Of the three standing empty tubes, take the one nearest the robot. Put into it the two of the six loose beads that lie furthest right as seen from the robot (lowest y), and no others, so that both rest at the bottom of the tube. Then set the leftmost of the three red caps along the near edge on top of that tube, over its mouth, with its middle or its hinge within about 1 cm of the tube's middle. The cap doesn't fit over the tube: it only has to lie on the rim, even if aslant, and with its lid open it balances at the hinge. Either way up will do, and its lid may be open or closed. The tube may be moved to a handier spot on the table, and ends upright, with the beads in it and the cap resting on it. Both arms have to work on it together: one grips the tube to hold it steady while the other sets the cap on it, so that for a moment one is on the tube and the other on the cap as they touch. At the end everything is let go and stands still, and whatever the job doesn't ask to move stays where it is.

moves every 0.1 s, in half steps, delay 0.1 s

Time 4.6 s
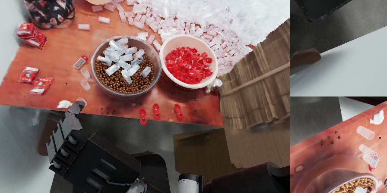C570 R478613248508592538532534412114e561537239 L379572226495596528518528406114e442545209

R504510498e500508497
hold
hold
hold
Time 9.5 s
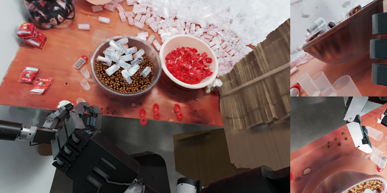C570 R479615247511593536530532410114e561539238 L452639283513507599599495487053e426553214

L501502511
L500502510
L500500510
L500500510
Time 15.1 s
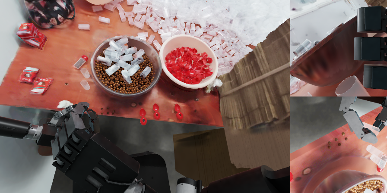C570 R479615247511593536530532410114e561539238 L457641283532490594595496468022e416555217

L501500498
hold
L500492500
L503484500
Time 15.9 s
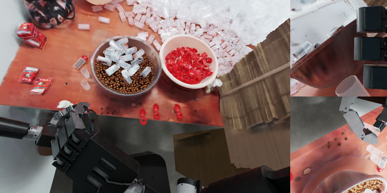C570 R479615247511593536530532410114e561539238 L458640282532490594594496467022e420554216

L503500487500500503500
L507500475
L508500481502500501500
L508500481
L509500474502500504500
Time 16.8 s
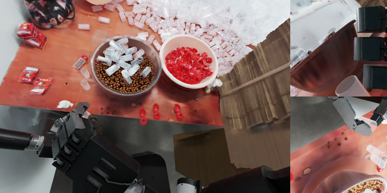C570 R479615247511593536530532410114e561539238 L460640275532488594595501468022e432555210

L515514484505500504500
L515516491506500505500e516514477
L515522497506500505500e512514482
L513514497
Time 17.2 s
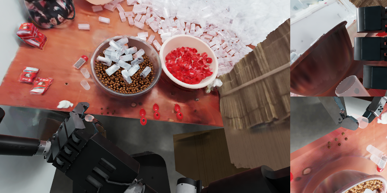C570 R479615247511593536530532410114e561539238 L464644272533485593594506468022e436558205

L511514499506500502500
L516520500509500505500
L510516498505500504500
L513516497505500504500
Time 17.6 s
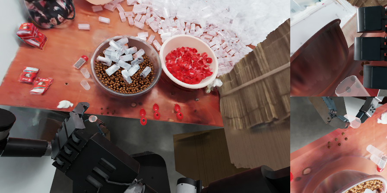C570 R479615247511593536530532410114e561539238 L467648272533481592594510468022e438559203

L514520499506500505500
L510514498
L510516500506500502500
L516520500509498505500
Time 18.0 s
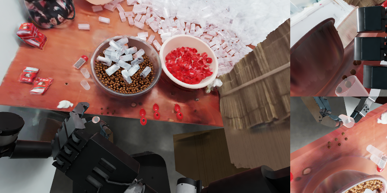C570 R479615247511593536530532410114e561539238 L469651272534479592594514468022e438560202

L510516498
L511516499503500503500
L516520500506500505500
L510514498505500504500
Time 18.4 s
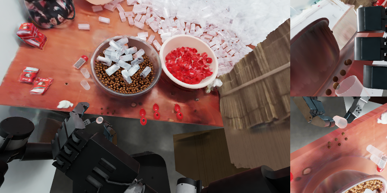C570 R479615247511593536530532410114e561539238 L472655272534476591594518470022e439560201

L508514499505500504500
L514518499507500504500
L511516499505500504500
L512510502505500504500
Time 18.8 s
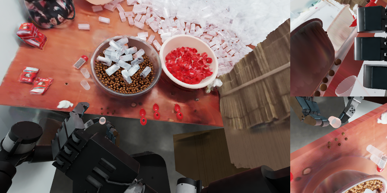C570 R479615247511593536530532410114e561539238 L474658272535473590593521470022e439561200

L515508504506500502500
L513508503505498504500
L513506503
L513506503503500503500
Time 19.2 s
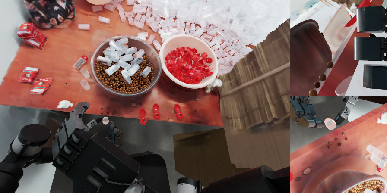C570 R479615247511593536530532410114e561539238 L478660272535470589593525472022e439562200

L512506502506500502500
L509504502
L509504502503500503500
L509504502
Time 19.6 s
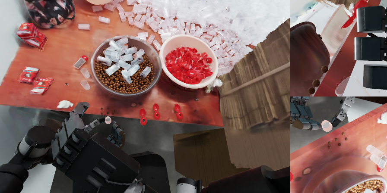C570 R479615247511593536530532410114e561539238 L480661273536468588592527472022e440562200

L509504502502498501500
L507504501503498503500
L506502502
L506502502
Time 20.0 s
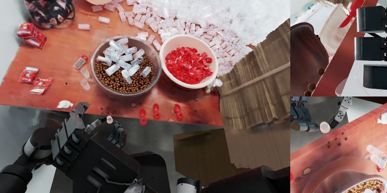C570 R479615247511593536530532410114e561539238 L482662273536467587592529474022e440562199

L504502501
L504502501502500501500
L504502501
L504502501
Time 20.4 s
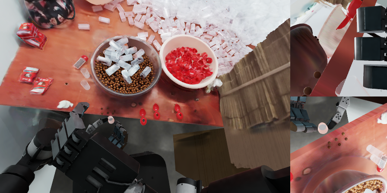C570 R479615247511593536530532410114e561539238 L483662273536467587592530474022e440562199

L504502501502500501500
hold
L503502500502500501500
L504502501
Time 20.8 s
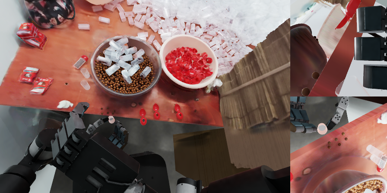C570 R479615247511593536530532410114e561539238 L484663274536466587592531474022e439562199

L504502501502500501500
L504502501
L503502503502500501500
L504502501
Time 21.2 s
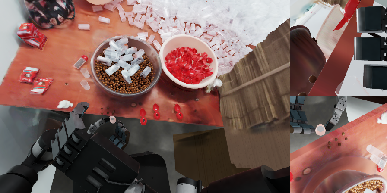C570 R479615247511593536530532410114e561539238 L485663274536465586591532474022e439562199

hold
hold
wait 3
R494498498497502503500e500506497
R476496491492506509500e498518490
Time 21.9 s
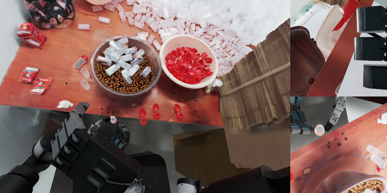C570 R478615247510593536530532410114e561540238 L485663274537465586591532474022e439562200

R457494486489510517500e496536479
R446492487484516523500e497550469
R444494496479524526500e497560459
R454502506476530527500e499566450
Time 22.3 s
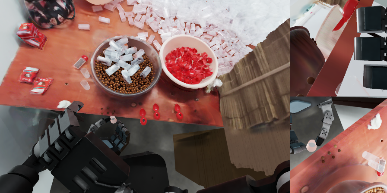C570 R469613246500597526516526405114e560548233 L485663274537465586591532474022e439562200

R471516520473536524500e500568443
R495534532472542521500e501566436
R522554539475544515500e502562432
R547574538475544508500e503556433
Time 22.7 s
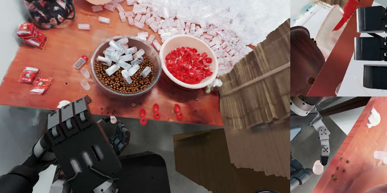C570 R465618252487599509484507401114e560562220 L485663274537465586591532474022e439562200

R563586533476542501500e503546436
R573592518480538496500e504538441
R573586508484532495500e503530448
R561568501487522494500e505520465
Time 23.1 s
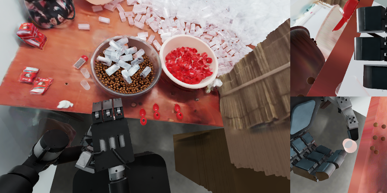C570 R478636258487599497455492411114e561571207 L485663274537465586591532474022e439562200

R537540496491512495500e505512481
R514516499e502504491
hold
hold
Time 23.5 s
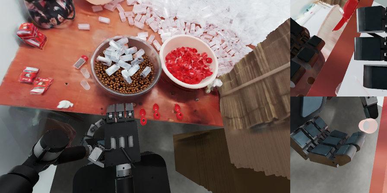C570 R484643257489599492448487415114e561573203 L485663274537465586591532474022e439562200

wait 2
L499500502
L499500504503498500500
L499500504
L499502504
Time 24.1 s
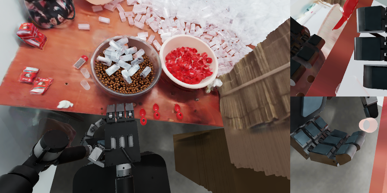C570 R484643257489599492448488415114e561573203 L485663274536465586591532475022e438562200

L499500504
L497500503
L499500504
L499500504
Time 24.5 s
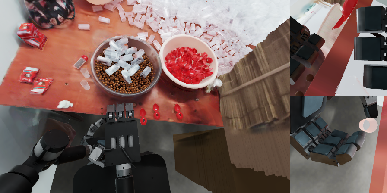C570 R484643257489599492448488415114e561573203 L485664275536464586591532475022e437563200

L499500504
hold
hold
hold
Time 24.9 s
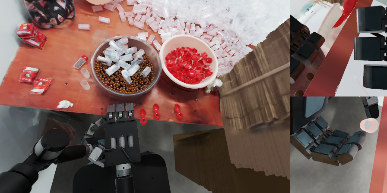C570 R484643257489599492448488415114e561573203 L485664275536464586591532475022e436563201

hold
R499500507499502502500
R500502513496504502500
R500502516496504499500
R500502516497504500500
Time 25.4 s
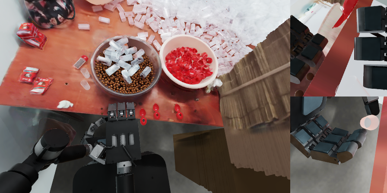C570 R485644259489599491447486416114e561573203 L485664275536464586591532475022e436563201

R498506509
R497508503
R499508502
R499510502
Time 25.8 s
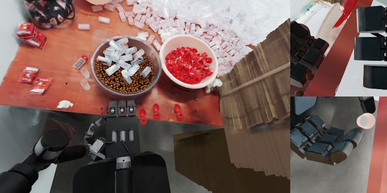C570 R485645262488599490445485417114e559572202 L485664275536464586591532475022e436563201

R501506496
R499500489497500500500
R500498490
R502498491497500500500
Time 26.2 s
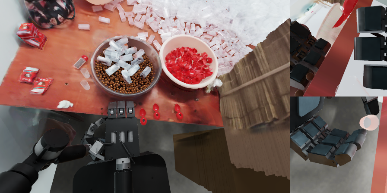C570 R484645260488599489446485417114e558572201 L485664275536464586591532475022e436563201

R502498491
R502498491496500499500e509510495
R500500490e511512493
R501500493
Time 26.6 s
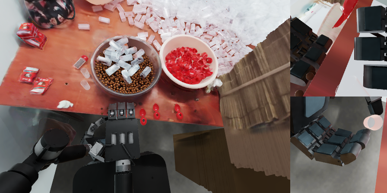C570 R484644258488598487446483418114e560573202 L485664275536464586591532475022e436563201

R502498491
R502498491497500500500
R502498491
R502500491497500500500
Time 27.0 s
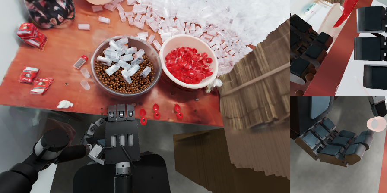C570 R484644256488598486446482418114e562574202 L485664275536464586591532475022e436563201

R501500493
hold
R500488500
R502476501
